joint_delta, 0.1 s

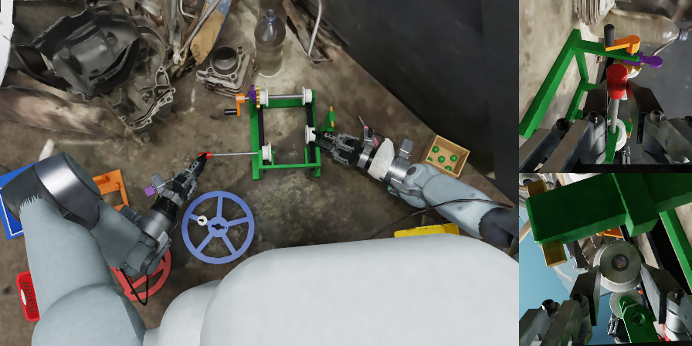R joints -44 52 -43 49 124 -31 -54, 422 -129 138, 52 84 -13, -26 1 -97, 35. L joints 9 -61 133 -72 157 -4 86, 389 168 139, 79 -58 -21, 26 0 97, 16. Camera 104 48 1194, 22 -2 -98, -9 -100 0

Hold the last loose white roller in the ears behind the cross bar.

R497493498512498505502465 L500500500500500500500484
